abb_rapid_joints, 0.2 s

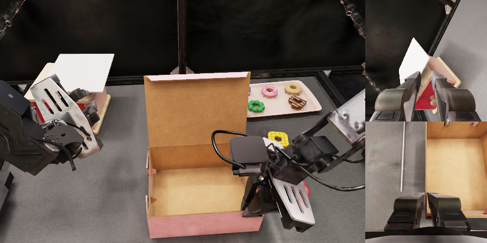R joints 12 2 40 -16 19 25, -60 -74 71, -1 50 -87, 100 0 -1, 3. L joints -10 -1 51 73 79 104, 164 207 152, 93 -6 -36, -35 -43 -83, 15. Camera -314 55 530, 73 -6 -69, -8 -100 0
T_ROB_R: MoveAbsJ [11.8,2.0,40.2,-16.1,19.1,25.1], vmax, fine, tool0;
T_ROB_R: g_MoveTo 2.5;
T_ROB_L: MoveAbsJ [-10.0,-1.3,51.3,73.5,79.2,103.6], vmax, fine, tool0;
T_ROB_L: g_MoveTo 15.1;

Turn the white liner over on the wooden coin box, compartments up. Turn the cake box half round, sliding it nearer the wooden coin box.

T_ROB_R: g_MoveTo 0.0;
T_ROB_L: MoveAbsJ [-10.4,3.9,54.1,77.4,85.1,107.3], vmax, fine, tool0;
T_ROB_L: g_MoveTo 16.1;
